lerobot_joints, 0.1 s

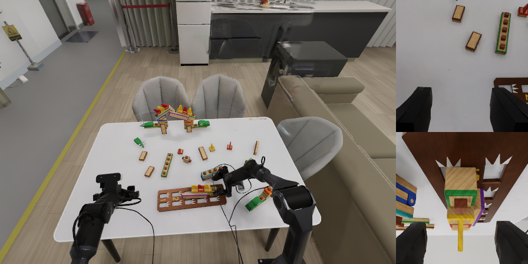R joints 9 112 -65 57 55 63, 347 -85 78, 3 70 -71, -100 3 -1, 60. L joints 3 55 -46 0 43 0, 270 302 234, 68 3 -73, 3 -100 -2, 52. Camera -68 23 907, 69 -3 -72, -5 -100 0
{"right_j1.pos": 9.1, "right_j2.pos": 111.5, "right_j3.pos": -65.4, "right_j4.pos": 57.4, "right_j5.pos": 54.7, "right_j6.pos": 63.0, "right_grip.pos": 75, "left_j1.pos": 2.9, "left_j2.pos": 54.8, "left_j3.pos": -46.0, "left_j4.pos": 0.1, "left_j5.pos": 42.9, "left_j6.pos": 0.0, "left_grip.pos": 64}

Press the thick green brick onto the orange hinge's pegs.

{"right_j1.pos": 9.0, "right_j2.pos": 111.5, "right_j3.pos": -65.1, "right_j4.pos": 57.6, "right_j5.pos": 55.8, "right_j6.pos": 63.1, "right_grip.pos": 76, "left_j1.pos": 3.0, "left_j2.pos": 54.8, "left_j3.pos": -45.9, "left_j4.pos": -0.3, "left_j5.pos": 42.9, "left_j6.pos": 0.5, "left_grip.pos": 65}
